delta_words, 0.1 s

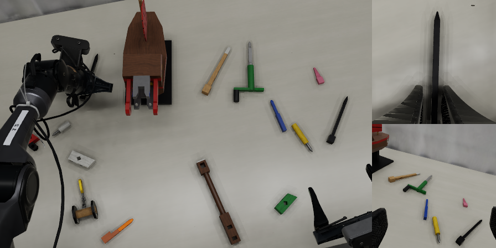R 274 718 141, -27 24 93, 92 -23 33, 100. L -237 883 414, 7 93 37, 98 0 -20, 18. Camera 904, 0 94 33, 100 0 0

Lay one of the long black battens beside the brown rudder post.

R right 0 L right 2 down 2 away 3 cw 1 close 1
